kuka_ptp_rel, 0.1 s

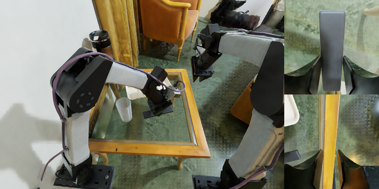R joints 7 106 89 -44 1 1, 431 -200 141, 49 4 -87, 9 -100 0, 28. L joints -37 113 70 -23 15 30, 317 -17 17, 16 -44 -88, -94 -34 0, 40. Camera -88 -2 567, 68 11 -73, 10 -99 -5

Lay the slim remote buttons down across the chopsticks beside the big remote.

R: GRIP(27.8)
L: PTP_REL {A1 0.72, A2 -0.26, A3 3.11, A4 -3.75, A5 0.33, A6 0.76}
L: GRIP(22.4)
